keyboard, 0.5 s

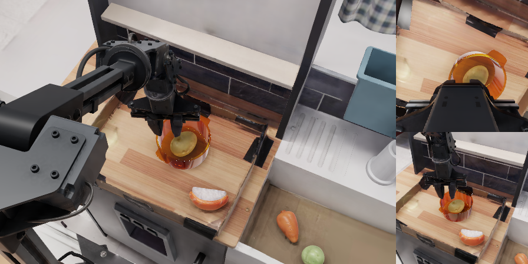R -46 549 324, 4 100 0, 99 -4 -10, 19. Camera 751, 0 87 50, 100 0 0

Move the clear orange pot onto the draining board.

> a13 f6 l1 x1
